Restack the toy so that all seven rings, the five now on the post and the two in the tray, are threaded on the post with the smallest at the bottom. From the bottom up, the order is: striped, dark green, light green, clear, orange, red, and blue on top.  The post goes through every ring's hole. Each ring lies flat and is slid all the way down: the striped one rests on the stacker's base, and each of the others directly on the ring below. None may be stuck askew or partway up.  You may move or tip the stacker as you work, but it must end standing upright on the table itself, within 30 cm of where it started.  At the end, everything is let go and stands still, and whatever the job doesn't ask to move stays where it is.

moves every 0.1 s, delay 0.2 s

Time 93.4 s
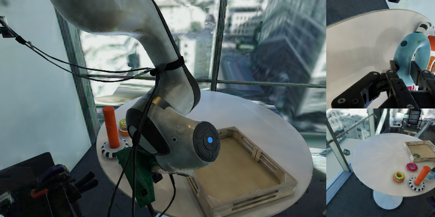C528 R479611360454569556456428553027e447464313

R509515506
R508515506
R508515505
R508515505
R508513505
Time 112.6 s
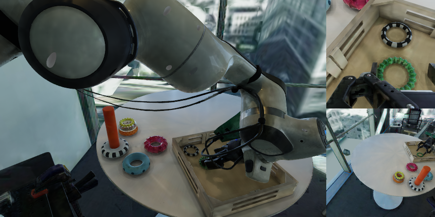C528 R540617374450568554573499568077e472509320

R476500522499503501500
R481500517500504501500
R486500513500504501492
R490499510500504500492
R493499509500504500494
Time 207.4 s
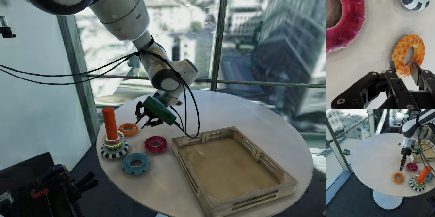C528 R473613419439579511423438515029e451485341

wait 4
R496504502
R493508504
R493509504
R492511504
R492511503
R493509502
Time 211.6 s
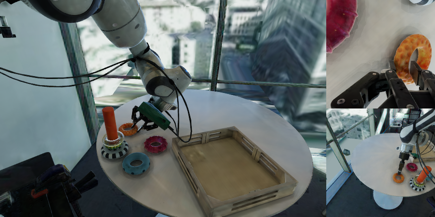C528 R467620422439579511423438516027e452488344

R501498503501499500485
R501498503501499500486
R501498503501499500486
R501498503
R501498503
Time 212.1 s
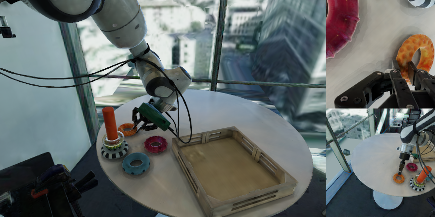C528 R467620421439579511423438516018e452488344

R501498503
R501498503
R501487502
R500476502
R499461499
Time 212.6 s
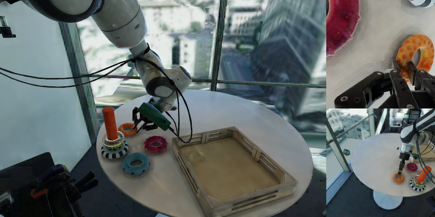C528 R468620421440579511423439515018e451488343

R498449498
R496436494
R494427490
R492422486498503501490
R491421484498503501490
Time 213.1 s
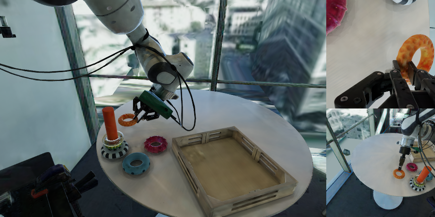C528 R469606423440579511422439512018e448481341

R491421483498503501490
R490423483498504501490
R487431472498504502490
R484440461499504502490
R482463451499504502490
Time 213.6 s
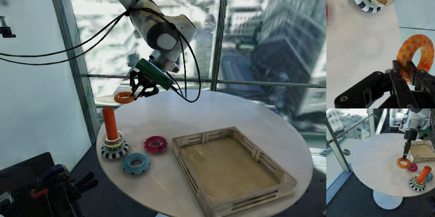C528 R469577420440580509421440512018e439467333

R480482446499504502490
R479497447500503502490
R482503459501503502490
R484505464501503501490
R488505470502503501490
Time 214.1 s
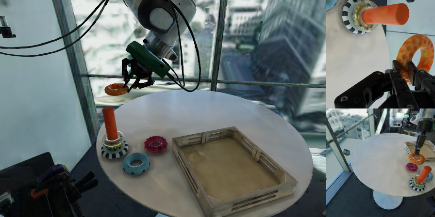C528 R465565404440579508422439514018e430457324

R490505473502503500490
R492504477502503499490
R493504480502503499490
R495502487502503499490
R496503489502503499490
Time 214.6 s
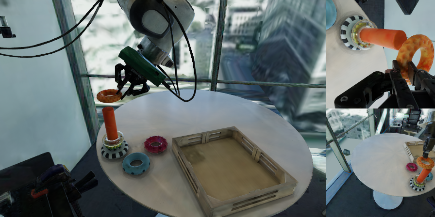C528 R462566394438578508423438514018e426453320

R497505491502503499490
R497506491503503499490
R497507490503503499490
R497506490502503499490
R498505491502503499490
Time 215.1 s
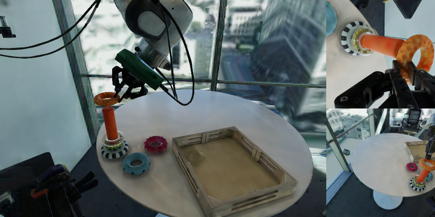C528 R461567390439579508423438514018e424452318

R499503494502503499490
R499502496502503499490
R500501498502503499490
R500501498502503499490
R500501498502503499490
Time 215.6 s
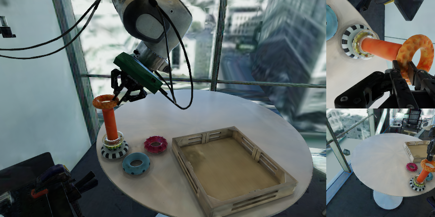C528 R460569388439579508423438514018e423452318

R500501498502503499490
hold
hold
hold
hold
hold
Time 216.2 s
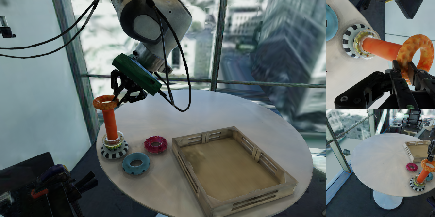C528 R460569388439579511423439515018e422451317

R499500502
R500500502
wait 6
R503501499
R504502498
R504503498
R503503498
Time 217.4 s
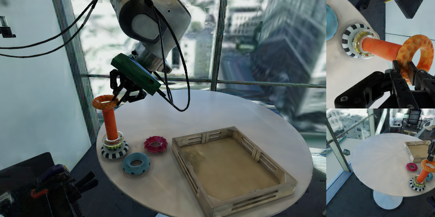C528 R460569388440579511423439515018e422451317

R502503499
R502504499
R502504500
R501504500
R501504500
R501504500
R501503500
R502502500
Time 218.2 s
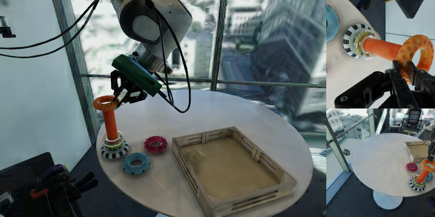C528 R461569387440579511423439516018e422451317

R502502500
R502502500
R502504500
R501506500
R501508500
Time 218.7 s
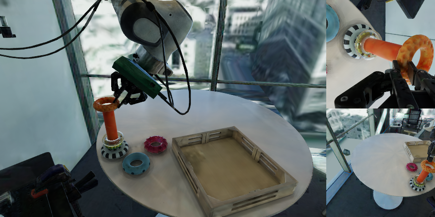C528 R461571387439579511423438515018e423452317

R501509499
R501516500
R500522500
R500534500
R499543500
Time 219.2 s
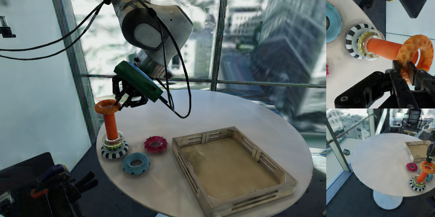C528 R461574388440579512423438515018e425453318

R498537500
R496537499
R496533499
R497530500
R497524499
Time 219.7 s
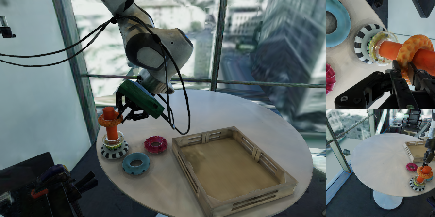C528 R462587388439578512423438515018e432457321

R497520499
R497517499
R497514500
R497513500
R497510500
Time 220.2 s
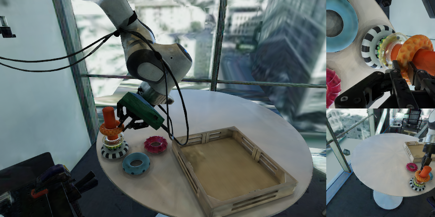C528 R462596387439578512423438515018e436460324

R497509499
R497509499
R497510499
R497508499
R497506499
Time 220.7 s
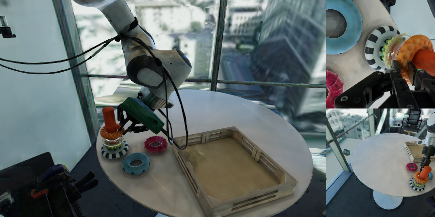C528 R462599387439579512423438515018e438462325

R497503499
R497501500
R498500500
R498500499
R499500498
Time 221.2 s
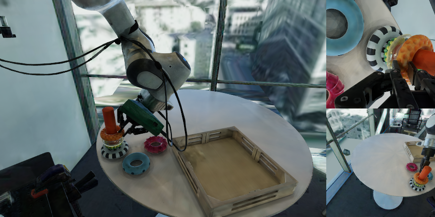C528 R461601388439579511423438515018e439462325

R500500497500500500514
R500499497500500500511
R500499498500500500511
hold
hold
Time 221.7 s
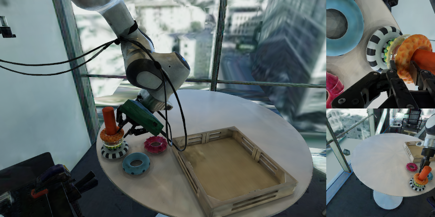C528 R461601387439579511423438515027e438462326

hold
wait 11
R508492498
R516485497
R526476495
R534469494
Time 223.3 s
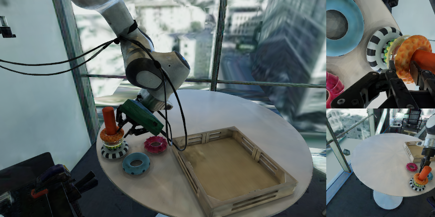C528 R462601387440579511422439515028e438462325

R535475494500505501500
R533484495500510502500
R529496494500517503500
R525503496500522504500
R524507498501525504500
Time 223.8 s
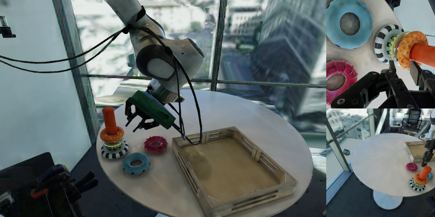C528 R472593384441580515422440518028e437460322

R524511499501527504500
R523514498500528503505
R523516498500528503505
R523516497500528503500
R523515497500528504500
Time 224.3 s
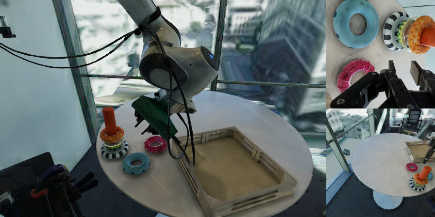C528 R480593383446577534433437538032e439460319

R523515497500528504500
R524515497500528504500
R523516497500528504500
R521517497500528504500
R519518498500527504500
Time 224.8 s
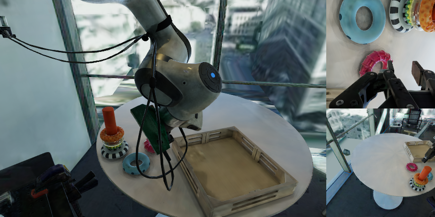C528 R488597381459575551450434556034e440460316

R517519499500527504500
R514523501500521504500
R512526503500515504500
R510526504500510503500
R509522505500506502500
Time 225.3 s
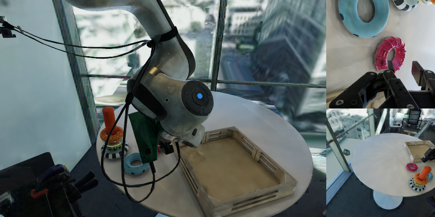C528 R494602380474574562470433568034e441461316

R508520507501504501500
R509517509
R509517510
R509517510
R509518509
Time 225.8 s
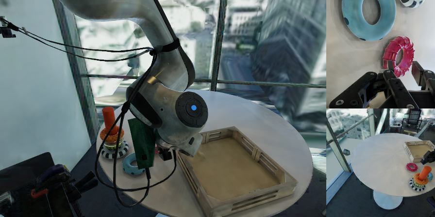C528 R494607380477574563475433570034e443463317

R509518509
R509516509
R509513508
R509510508
R509509508
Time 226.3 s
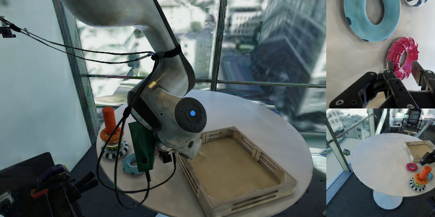C528 R494610380477574563475433570034e446465317

R509508508
R508508506
R506506504
R503504501
hold
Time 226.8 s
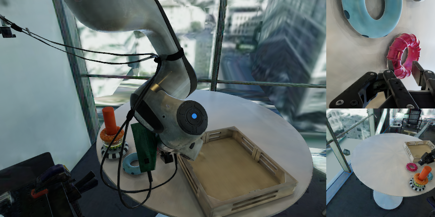C528 R496612382477574564476432569033e448466317

hold
R499497500
R499497500
R499497500
R499498499
R499498499
R499498499
R498498499
R498498499
R498503502
R497508505
R497509505
R496512506
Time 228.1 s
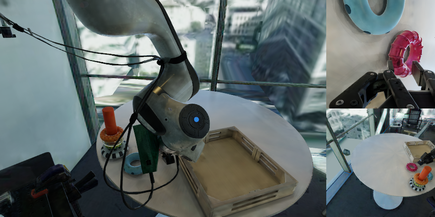C528 R497613383477573564476432569033e449468317

R496515506
R496514505
R497515505
R498514506
R499514506
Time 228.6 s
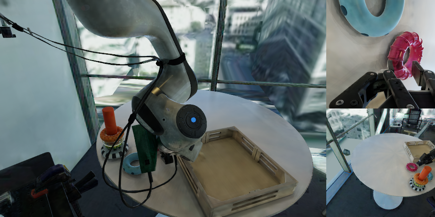C528 R496614384478573564476432569033e450469318

R500514507
R500514508
R501514508
R501513507
R502511506
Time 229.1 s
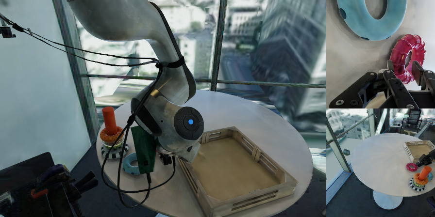C528 R495616385477573564476432569033e450470319

R502510505
R503509504
R502509504
R502509504
R502508503
R502506502
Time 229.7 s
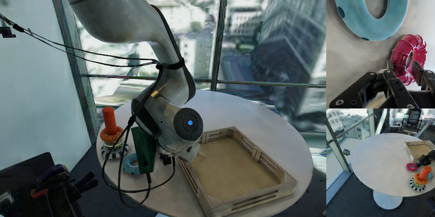C528 R495617386477573564476432569033e451471319

R501504501
hold
hold
hold
hold
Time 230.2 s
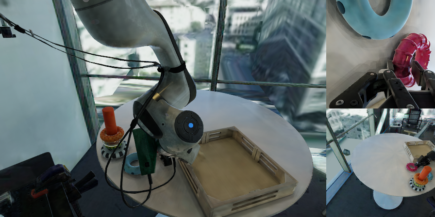C528 R495619387477573564476432569033e453472320

R500499499500500501479
R500499499500500501479
R500499499500500501483
R500499499500500501486
R499499499500500501486
R499499499500500501486
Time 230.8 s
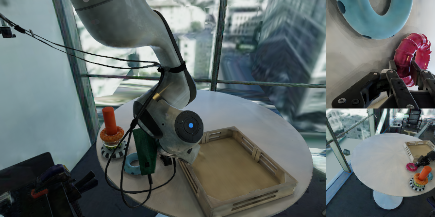C528 R495619387477573564476432569026e453472320

hold
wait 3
R499488500
R499476501
R497459500500496500490
R496445500500493500490
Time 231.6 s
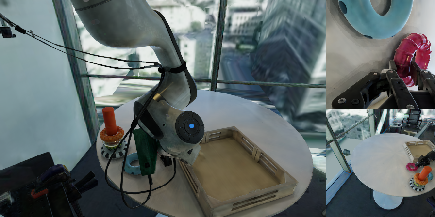C528 R495619386477573564477432569026e452472320

R491430498499487499490
R486420496499482499490
R482416494499479499490
R480415493499478499490
R481416493499477499490
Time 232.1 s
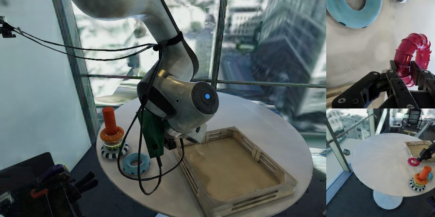C528 R495600388467572561467431564026e444464317

R483418494499477499490
R474429494499479499490
R465440494499481499490
R455464494499487499490
R450482494499493499490
